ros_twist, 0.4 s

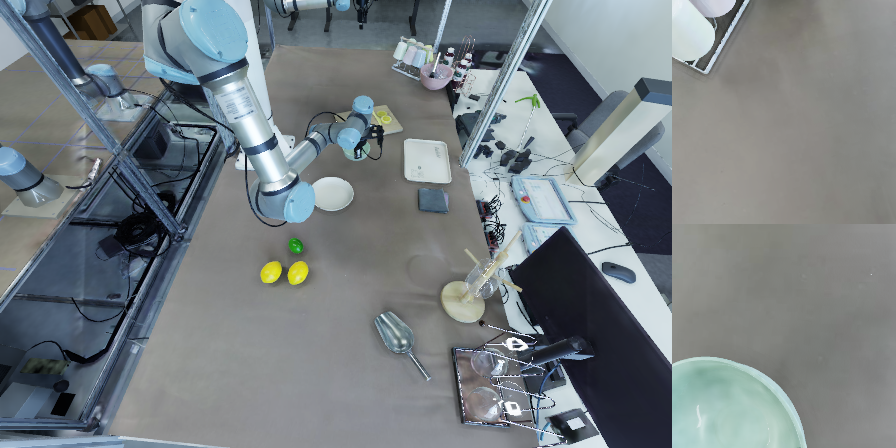R 452 -101 97, -2 22 -98, 8 -97 -22, 3. L 452 815 291, 11 -2 -99, -23 -97 0, 88. Camera 423 -1134 997, -4 58 -81, 100 7 1

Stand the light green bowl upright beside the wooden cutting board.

right_twist: {linear: {x: 0.001, y: 0.000, z: 0.000}, angular: {x: 0.00, y: 0.00, z: 0.00}}
right_gripper: {position: 0.000}
left_twist: {linear: {x: 0.000, y: 0.000, z: 0.000}, angular: {x: 0.00, y: 0.00, z: 0.00}}
left_gripper: {position: 0.088}
